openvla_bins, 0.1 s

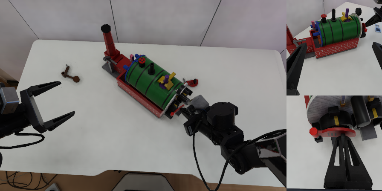R 144 55 650, -48 -35 81, 80 -55 23, 6. L -213 10 487, 84 -42 33, 52 78 -34, 97. Camera 729, 0 -39 -92

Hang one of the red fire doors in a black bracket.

128 128 130 128 125 121 0 128 128 128 128 128 128 255
